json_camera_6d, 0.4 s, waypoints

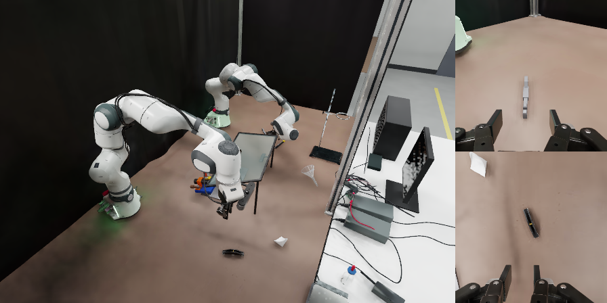R -1 256 1070, -2 77 64, -46 56 -69, 30. L 332 -146 1959, -24 -11 97, 96 -16 22, 62. Camera 1122, 0 -80 -60
{"right": {"position": [-0.001, 0.256, 1.070], "rotation": [0.889, 0.302, -0.343, -0.457, 0.562, -0.689], "gripper": 0.030}, "left": {"position": [0.332, -0.146, 1.959], "rotation": [-0.130, -0.981, -0.147, 0.963, -0.160, 0.216], "gripper": 0.062}}

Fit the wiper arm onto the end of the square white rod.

{"right": {"position": [-0.001, 0.255, 1.070], "rotation": [0.889, 0.302, -0.343, -0.457, 0.562, -0.689], "gripper": 0.030}, "left": {"position": [0.329, -0.131, 1.980], "rotation": [-0.151, -0.979, -0.138, 0.954, -0.181, 0.238], "gripper": 0.062}}
